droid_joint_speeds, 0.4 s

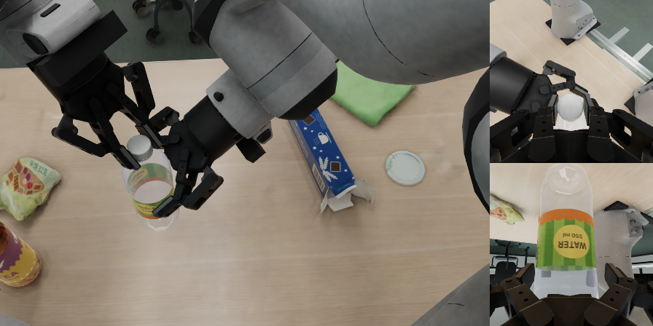R joints 38 -2 -8 -150 73 113 -10, 242 111 194, -46 76 -47, -85 -52 0, 85. L joints -20 -34 14 -154 -25 100 82, 252 103 287, -38 -48 -79, -79 62 1, 31. Camera -58 -26 805, 48 -1 -88, -1 -100 0

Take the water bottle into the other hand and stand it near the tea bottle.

[-0.19, -0.08, -0.13, 0.11, -0.47, -0.19, -0.02, 0.00, 0.08, -0.08, 0.11, -0.04, 0.21, -0.19, 0.22, 1.00]
